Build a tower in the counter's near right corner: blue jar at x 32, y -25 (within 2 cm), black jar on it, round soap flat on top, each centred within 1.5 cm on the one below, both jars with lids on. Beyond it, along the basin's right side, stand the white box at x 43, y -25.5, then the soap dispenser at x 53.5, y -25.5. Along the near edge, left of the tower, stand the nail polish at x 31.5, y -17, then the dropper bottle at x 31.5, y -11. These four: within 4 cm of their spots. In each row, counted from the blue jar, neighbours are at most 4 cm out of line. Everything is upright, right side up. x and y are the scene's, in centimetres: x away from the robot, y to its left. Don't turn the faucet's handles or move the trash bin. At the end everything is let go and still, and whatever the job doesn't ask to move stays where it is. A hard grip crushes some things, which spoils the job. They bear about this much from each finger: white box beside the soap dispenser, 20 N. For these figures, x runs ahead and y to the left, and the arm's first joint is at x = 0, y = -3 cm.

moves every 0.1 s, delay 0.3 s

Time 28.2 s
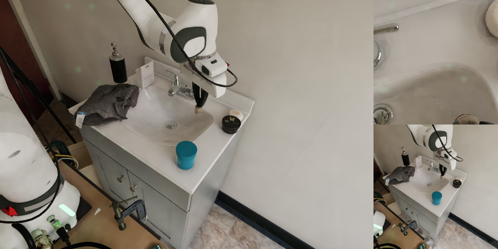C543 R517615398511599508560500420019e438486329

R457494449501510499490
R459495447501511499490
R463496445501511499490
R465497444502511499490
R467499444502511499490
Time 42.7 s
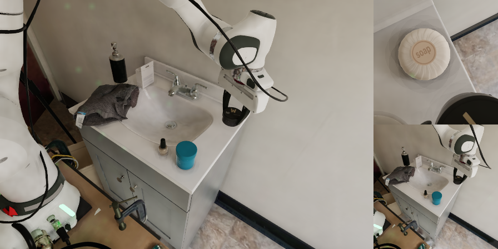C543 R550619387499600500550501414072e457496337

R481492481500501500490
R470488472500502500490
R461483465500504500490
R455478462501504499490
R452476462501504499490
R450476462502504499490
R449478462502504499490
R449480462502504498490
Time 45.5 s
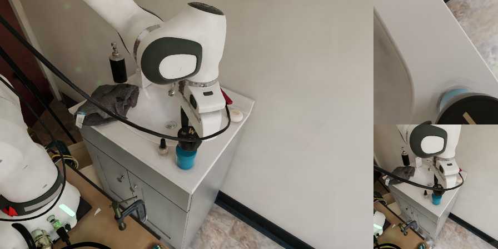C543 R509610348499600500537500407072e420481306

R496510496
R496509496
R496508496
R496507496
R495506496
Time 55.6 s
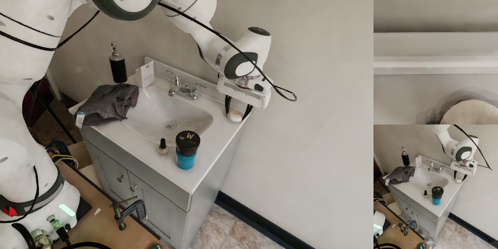C543 R560634408504600506582500443064e468512349

R492464489
R491457489
R492464490
R492475491
R494488492
R495496492
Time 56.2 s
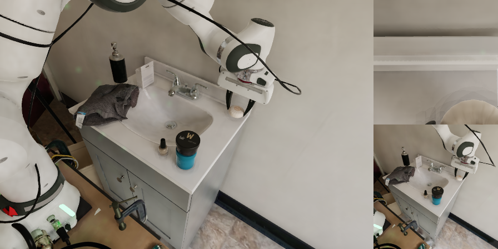C543 R559624407503600507583501444064e466509347

R496499493
R497499494
R498498494
R499497495
R499497495
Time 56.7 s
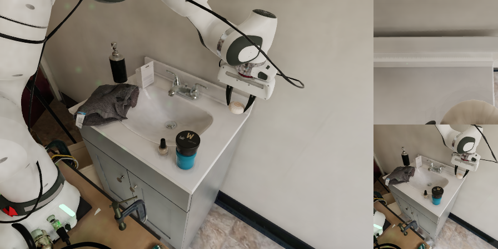C543 R558622406502600507583502444064e464506345

R500497496
R500498497
R501499498
hold
R502501501
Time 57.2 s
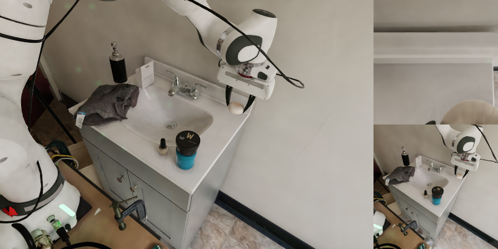C543 R557621405502600506583502444064e464505345

R502501502
R501501502
R501501501
R501502501
R501501500
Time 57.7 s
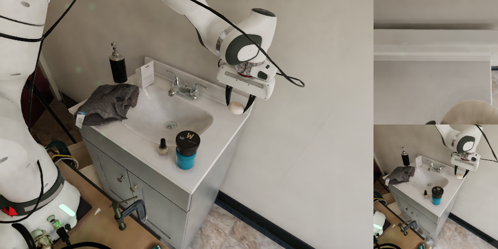C543 R557621404503600506583501445064e463504344

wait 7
R496498495
R492496490500501500490
R483491480500504500490
R474485471500507500490
R467479464500510500490
R462475461500511500490
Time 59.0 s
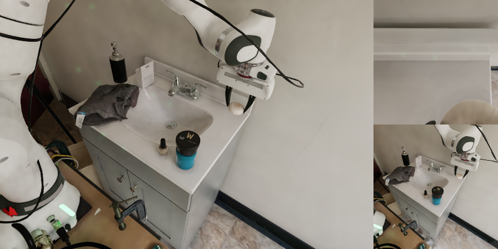C543 R557621403504600506582500443064e462503343

R459474460501512500490
R458475460501512500490
R458477459501513500490
R458478460501513500490
R459478460501513500490
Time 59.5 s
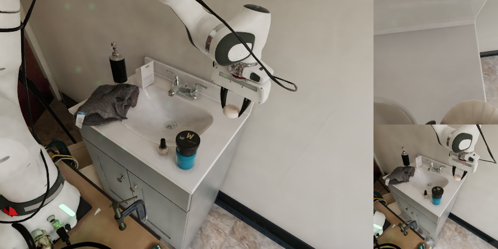C543 R548615391505600505574500432064e453494336

R459478461501513500490
R459478461501513500490
R460478462501513500490
R460478462501512500490
R460479462501512500490
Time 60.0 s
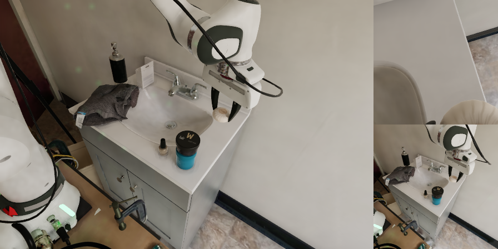C543 R536609377505600503561500421064e441486325

R460480461501513500490
R459480459501513500490
R459482457501513501490
R459483457500512501490
R468486467500508501490
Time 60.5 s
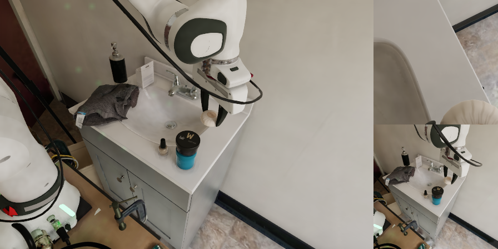C543 R524603364507600503547500412064e428482314

R471490470500505501490
R473493473500503501490
R475496473
R481497478
R486502484
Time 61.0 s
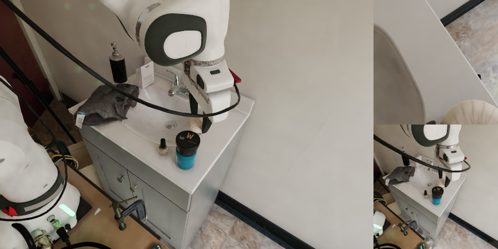C543 R515599354507600504538501408064e416481304

R490506488
R493510491
R496510492
R499508493
R501508494
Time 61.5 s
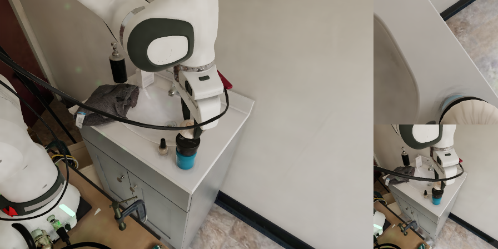C543 R509601349506600504537501407064e411481300

R503508494
R503508494
R504508495
R504507495
R504507495
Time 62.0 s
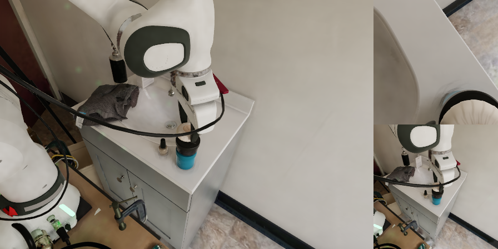C543 R508603349506600504537501407064e411481300

R504506495
R504506495
R504505495
R505504495
R505504495
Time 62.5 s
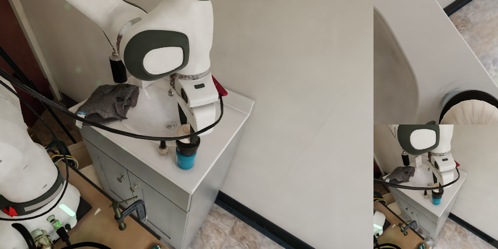C543 R508604349506600504537501407064e411481301

R505504495
R504503495
R503502497
R503500499
R502499500
R502498501
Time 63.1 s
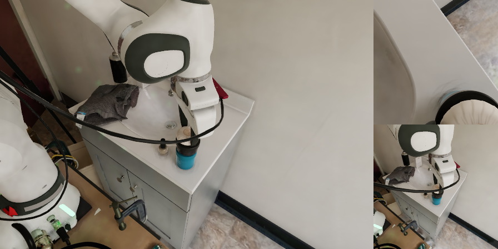C543 R509605348506600503536501407064e412481301

R501498501
hold
hold
hold
hold
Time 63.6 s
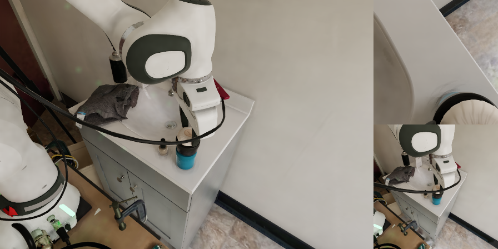C543 R509605348507600503537501407064e413481302

hold
R499500500500501501517
R499500500500501501517
R499500500500501501514
hold
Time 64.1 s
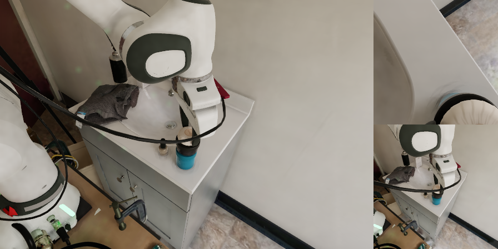C543 R509605348507600503537500407065e413481302

R498501500
hold
R499487500
R499474501
R493465506
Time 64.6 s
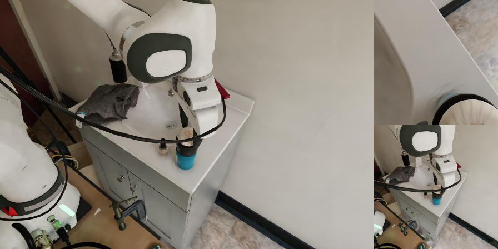C543 R509605348506600503537500407079e412481302

R485459512501499499500
R472467520501497499500
R463475526501494499500
R456486531501490499500
R453494533500486500500
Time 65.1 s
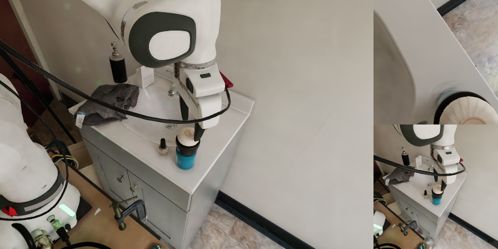C543 R508596349505600501539499408079e409482300

R451500533500483500485
R451502532500481501485
R451503530500479501492
R451504528500478501500
R451504527499477501500
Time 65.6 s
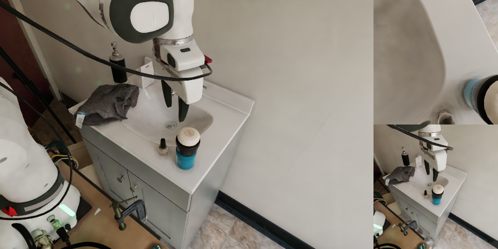C543 R495593361506600498554495416065e402483296

R451504526499477501500
R450504524499477501500
R450504522499477501500
R449504520499477502500
R449504518499477502500
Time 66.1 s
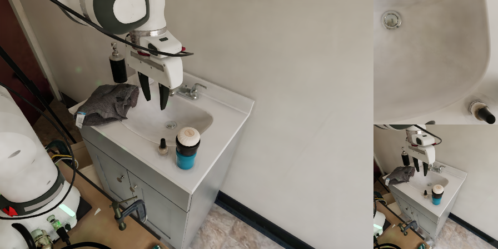C543 R479595373505600495575493435065e402484293

R448504515500477502500
R448504513500477501500
R447504510499477501500
R446504507499477501500
R446504505499477502500
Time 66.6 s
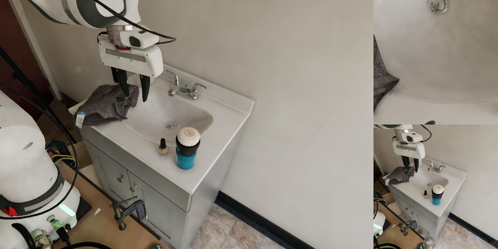C543 R462597381506600492591491459065e402484291

R447505503499477502500
R447505501499477502500
R448505499499477502500
R448505496499477502500
R448505494499477502500
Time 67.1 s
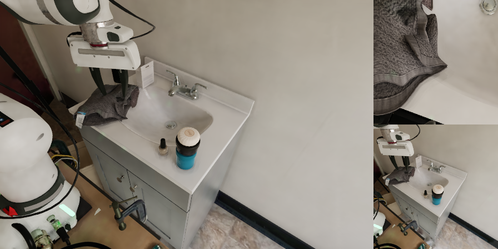C543 R445599385507599490598491484065e403485288

R448505492499477502500
R449505490498477502500
R450505488498477502500
R451506486498477502500
R452506483499477502500
